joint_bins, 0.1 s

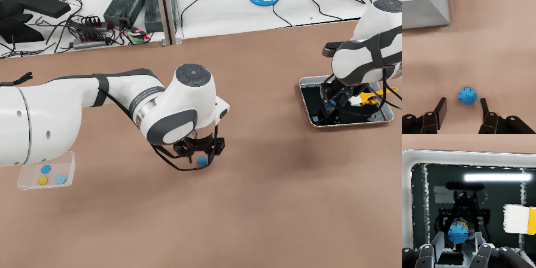R joints 2 28 0 -119 2 148 1, 585 -504 34, -1 0 -100, 0 -100 0, 49. L joints -40 53 -18 -77 19 127 -57, 446 -49 30, 0 1 -100, -9 -100 -1, 50. Camera 57 -42 799, 52 -2 -85, -11 -99 -4

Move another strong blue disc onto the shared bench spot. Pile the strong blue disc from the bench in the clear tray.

129 128 127 128 129 128 128 144 128 128 128 128 128 128 128 147
